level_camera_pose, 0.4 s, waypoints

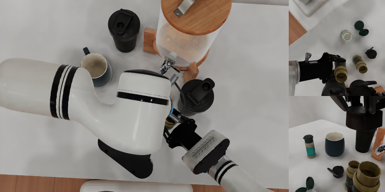R 86 761 115, -53 57 62, 76 0 65, 36. L 56 621 131, 16 97 20, -79 0 61, 40. Camera 865, 3 97 24, 100 -3 0
R522690279447557562576500565036 L514655283516597520421500561040

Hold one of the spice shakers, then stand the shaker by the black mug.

R514680282447557562576499565000 L514655283516597520421500561000
